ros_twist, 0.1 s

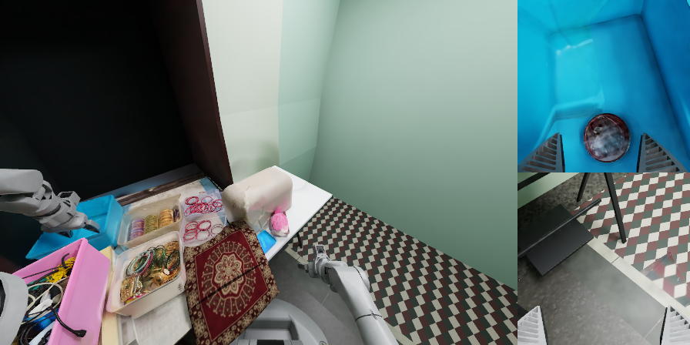R 429 -236 -200, 48 -2 -88, 0 -100 2, 119. L 432 819 82, 24 36 -90, 41 -88 -24, 77. Base. Camera 49 26 651, 84 2 -55, 1 -100 -2

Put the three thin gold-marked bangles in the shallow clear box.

right_twist: {linear: {x: 0.000, y: 0.000, z: 0.000}, angular: {x: 0.00, y: 0.00, z: 0.00}}
right_gripper: {position: 0.119}
left_twist: {linear: {x: -0.002, y: -0.026, z: 0.052}, angular: {x: -0.01, y: 0.05, z: -0.10}}
left_gripper: {position: 0.080}
cmd_vel: {linear: {x: 0.000, y: 0.000}, angular: {z: 0.00}}
